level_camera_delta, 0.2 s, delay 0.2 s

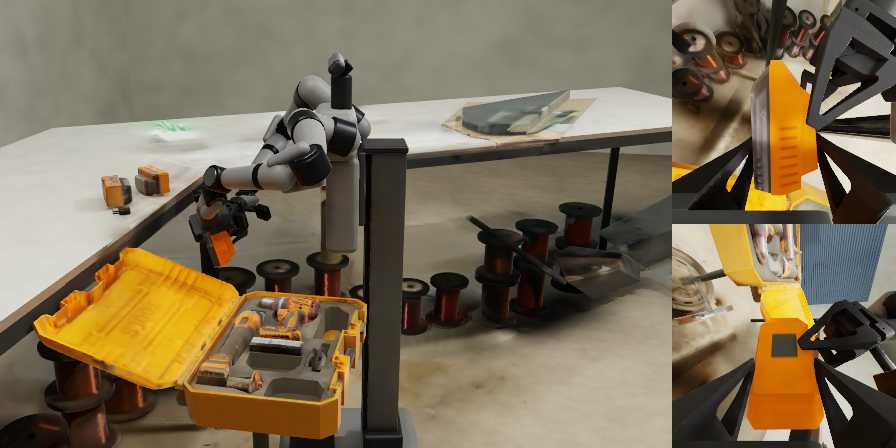R -311 743 1958, -15 35 -92, -17 -93 -33, 71. L -333 732 1911, 4 78 62, 92 -27 28, 66. Base. Camera 1728, 0 34 94, 100 0 0

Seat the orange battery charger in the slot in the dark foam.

R500496498499500501519 L498502496499499500459 B500500500
